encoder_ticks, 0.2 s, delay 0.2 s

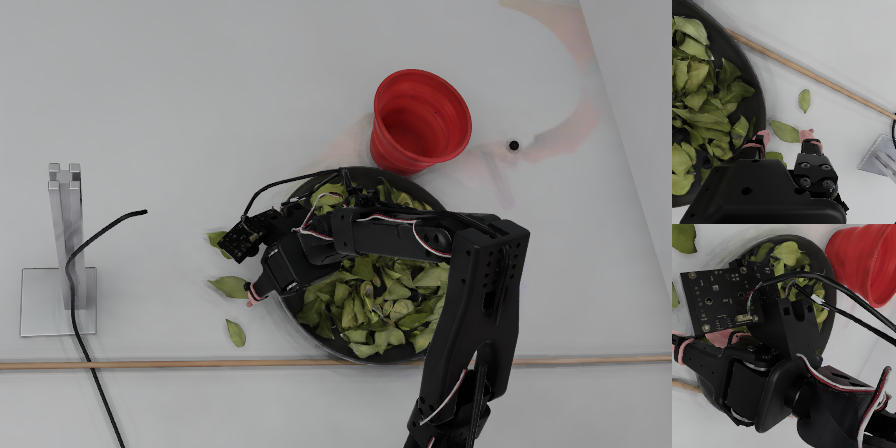R joints -19 13 21 26 99, 201 94 61, -2 19 -98, -40 90 18, 28. Camera -32 257 753, 38 -30 -87, -12 -95 27
1835,2196,2292,2342,3169,28

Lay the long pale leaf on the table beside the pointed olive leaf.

2023,2340,1942,2496,3135,29
